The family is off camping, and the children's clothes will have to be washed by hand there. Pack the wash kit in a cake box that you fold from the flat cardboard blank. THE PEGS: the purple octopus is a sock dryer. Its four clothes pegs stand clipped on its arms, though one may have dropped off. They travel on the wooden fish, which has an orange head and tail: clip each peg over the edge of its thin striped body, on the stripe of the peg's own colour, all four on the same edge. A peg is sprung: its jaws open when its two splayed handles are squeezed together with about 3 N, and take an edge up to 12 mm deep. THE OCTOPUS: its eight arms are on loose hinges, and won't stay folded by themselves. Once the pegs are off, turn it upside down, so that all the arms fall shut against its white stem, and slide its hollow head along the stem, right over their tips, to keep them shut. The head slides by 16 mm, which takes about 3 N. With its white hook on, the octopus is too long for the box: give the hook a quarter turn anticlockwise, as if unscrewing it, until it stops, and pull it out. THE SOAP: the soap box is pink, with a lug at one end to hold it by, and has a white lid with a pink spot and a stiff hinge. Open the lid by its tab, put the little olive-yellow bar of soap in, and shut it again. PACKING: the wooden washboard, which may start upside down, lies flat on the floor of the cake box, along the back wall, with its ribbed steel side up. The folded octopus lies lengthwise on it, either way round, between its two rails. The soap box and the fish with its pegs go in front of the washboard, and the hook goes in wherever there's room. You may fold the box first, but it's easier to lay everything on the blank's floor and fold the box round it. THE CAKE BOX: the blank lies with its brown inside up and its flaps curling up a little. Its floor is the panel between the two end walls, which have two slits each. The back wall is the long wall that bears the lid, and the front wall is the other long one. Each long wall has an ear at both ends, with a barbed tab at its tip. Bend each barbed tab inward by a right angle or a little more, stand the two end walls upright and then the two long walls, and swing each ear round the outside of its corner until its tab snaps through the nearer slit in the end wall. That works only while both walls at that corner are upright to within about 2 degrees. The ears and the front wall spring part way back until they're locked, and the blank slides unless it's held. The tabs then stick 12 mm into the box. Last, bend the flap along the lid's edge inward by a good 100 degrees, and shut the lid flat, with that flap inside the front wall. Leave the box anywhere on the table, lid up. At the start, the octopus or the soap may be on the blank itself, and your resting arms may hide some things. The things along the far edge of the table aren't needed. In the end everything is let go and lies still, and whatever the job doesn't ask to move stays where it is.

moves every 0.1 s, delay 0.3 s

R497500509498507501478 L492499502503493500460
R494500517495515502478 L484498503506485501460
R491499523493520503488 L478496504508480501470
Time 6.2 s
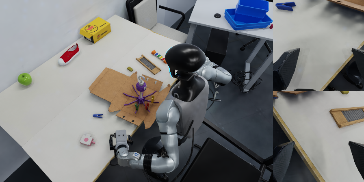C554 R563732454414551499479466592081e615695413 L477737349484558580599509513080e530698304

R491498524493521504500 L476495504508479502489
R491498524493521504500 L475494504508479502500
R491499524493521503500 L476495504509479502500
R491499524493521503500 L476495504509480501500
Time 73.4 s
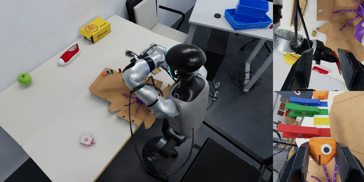C554 R480707431421533449496582557034e552695438 L516684422484590540463532413037e496639367

L514531487487507493500
L515531482488507494500
L515529473493505497500
L514526468497503500500
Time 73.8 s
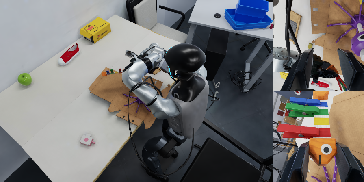C554 R480707431421533449496582557034e552695438 L520693421495596529459524412037e495643370

L509528467497498503500
L504531470495495504500e500509509
L501523480495495503500e500509509
L497522487494494503500
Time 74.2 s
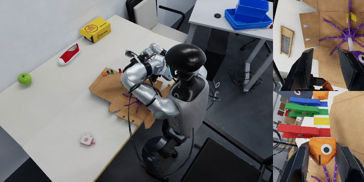C554 R480707431421533449496582557034e552695438 L525702413499597523455520413037e494646371

L496521492494493503500
L494524491493492503500
L495516493495494502500
L495514494495495502500
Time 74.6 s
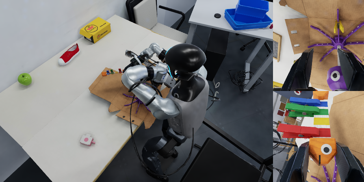C554 R480707431421533449496582557034e552695438 L525710407494598518459514410037e494648374

L496514494495495502500
L497514494495495502500
L497512495495496501500
L497511495495496501500
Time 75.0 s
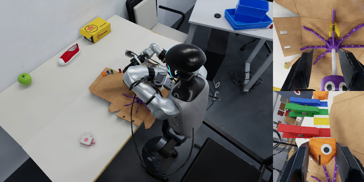C554 R480707431421533449496582557034e552695438 L524715405490599512465508407037e495651377

L497511495496497501500
L498511494496497501500
L498509495496497501500
L499506495497498501500
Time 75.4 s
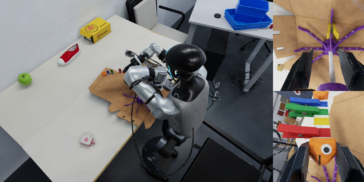C554 R480707431421533449496582557034e552695438 L523718405488599508470504405037e496653379

L499504495
L500503495
L501503495
L501503495
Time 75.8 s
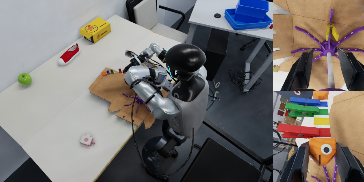C554 R480707431421533449496582557034e552695438 L522720405487599506472502404037e497654380

L500502496
L500502497
hold
hold
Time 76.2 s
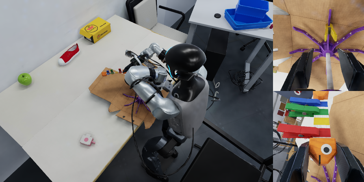C554 R480707431421533449496582557034e552695438 L522721404486599505473501404037e497654381

hold
hold
L501510496499499499500
L502520492499497499500
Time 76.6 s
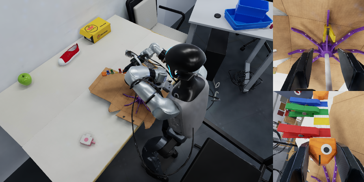C554 R480707431421533449496582557034e552695438 L522721404486599504472500404037e497655381

L502524493
L499521497
L498514500
L497508503
L498502503
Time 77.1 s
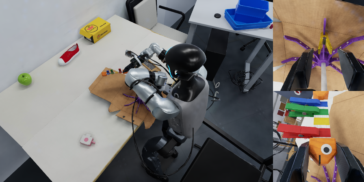C554 R480707431421533449496582557034e552695438 L523727401488599502475499403037e497659382

L499500502
L500500502
hold
L500500502500500500469
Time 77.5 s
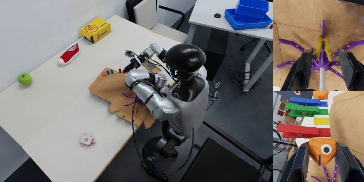C554 R480707431421533449496582557034e552695438 L523731401487599502476499403037e497662383

L500500501500500500469
L500500501500500500483
L501500500500501500495
L501500500500501500495
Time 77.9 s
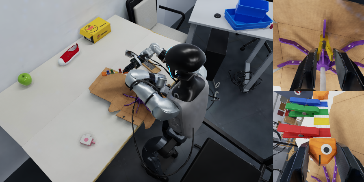C554 R480707431421533449496582557034e552695438 L522731401487599503476499403018e497662383

L501500500500500500495
L502481502502501498490
L503463504504501495490
L507455507508502491490
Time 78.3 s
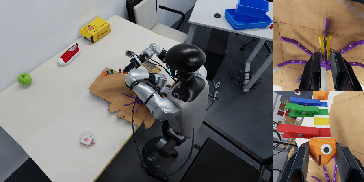C554 R480707431421533449496582557034e552695438 L523731402487599503475500403012e497661383

L513459508510504487490
L515462510512505485490
L514462513514505485490
L513460517513505486490
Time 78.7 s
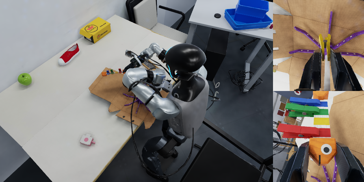C554 R480707431421533449496582557034e552695438 L522721404491599509476506403012e494656379

L512457521512505487490
L502458528506502493490
L493460532501500499490
L478462527501498503490
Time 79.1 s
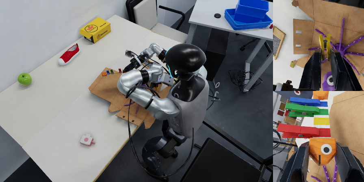C554 R480707431421533449496582557034e552695438 L526706408511596524473526407012e489652369

L466463520503496504490e499495492
L458465509505495504490e493498482
L457466505507496503490
L456467501508496503490
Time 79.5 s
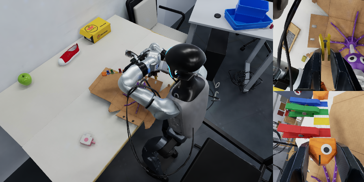C554 R480707431421533449496582557034e552695438 L522694417512596526474528408012e490649368

L457469500508497503490
L458475499508495503490
L459480499508494502490
L468486500507494502490
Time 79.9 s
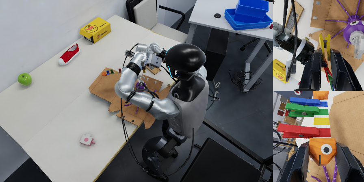C554 R480707431421533449496582557034e552695438 L507683418506594533478533408012e487648361

L468493500508491501490e499499485
L465500500509488501490e498501483
L470503499507489501490
L472507501507489501490
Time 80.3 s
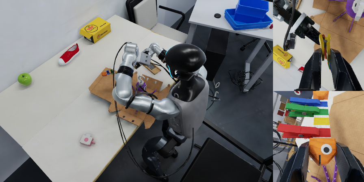C554 R480707431421533449496582557034e552695438 L493678418500591540484540410012e485649355

L469512501508486501490
L476508500507489500490
L477507501507489501490
L477508501507489500490
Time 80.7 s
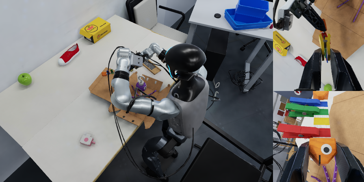C554 R480707431421533449496582557034e552695438 L482681417493588547496547412012e484650350

L476509500507489500490
L486508505505493501490
L494508509503497501490
L497508510
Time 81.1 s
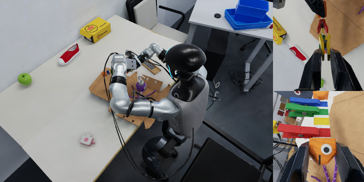C554 R480707431421533449496582557034e552695438 L473686417486585551508552415012e483653347

L497503507
L497501506
L498501506
L498503507
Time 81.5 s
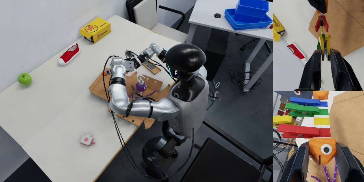C554 R480707431421533449496582557034e552695438 L471690419484584552510554416012e482655348

L498502507
L498502506
L498501506
L498499505
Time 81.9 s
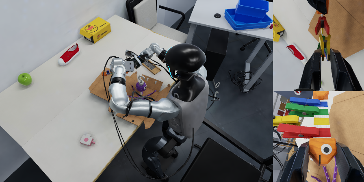C554 R480707431421533449496582557034e552695438 L471692421484584552510554416012e482656350

L498497503
L498496502
L498495502
L498495502
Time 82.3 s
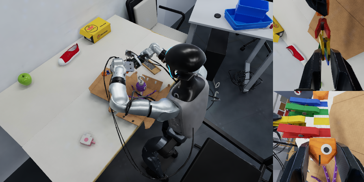C554 R480707431421533449496582557034e552695438 L471694422484584552511554416012e482657351

L498495502
L500496502
L500496502
L500497501
L500498501
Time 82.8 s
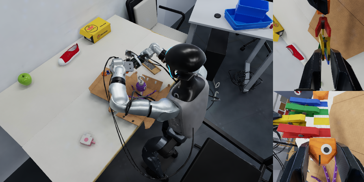C554 R480707431421533449496582557034e552695438 L470694422483584552511554417012e482657351

L500498501
hold
hold
hold
hold
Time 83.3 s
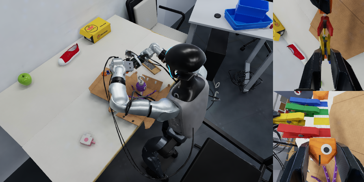C554 R480707431421533449496582557034e552695438 L470693422483583553511555417012e482657351

L500504502
L499508503
L499508503
L498509501
L498509501
L497510502
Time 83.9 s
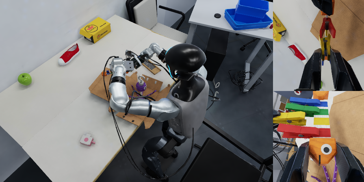C554 R480707431421533449496582557034e552695438 L471694424484582554511556418012e482657352

L497510502
L497510502
L497510502
L497508501
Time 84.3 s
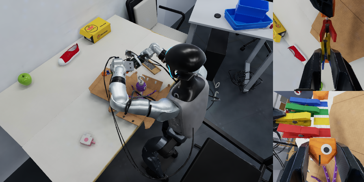C554 R480707431421533449496582557034e552695438 L471695425484582554511556418012e482658353

L497505499
L498504498
L498504499
L498504498
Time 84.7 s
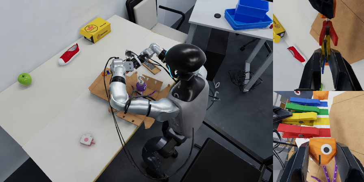C554 R479707431421533449496582557034e552695438 L470697426484583554511556418012e481659354

L498504498
L499503498
L499502499
hold
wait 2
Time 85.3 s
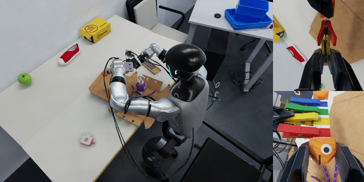C554 R479707431421533449496582557034e552695438 L470698426484583554511556418012e481659354

hold
L501501500
L502502500
L502502500500500500521
L501501500500500500521
L500500501500500500514
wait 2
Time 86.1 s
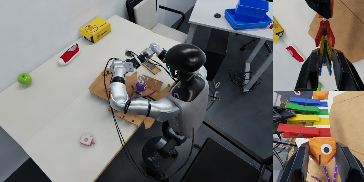C554 R480707431421533449496582557034e552695438 L470699426483583553511555418024e481659354

hold
hold
L501488492500500496500
L501475483501499492500
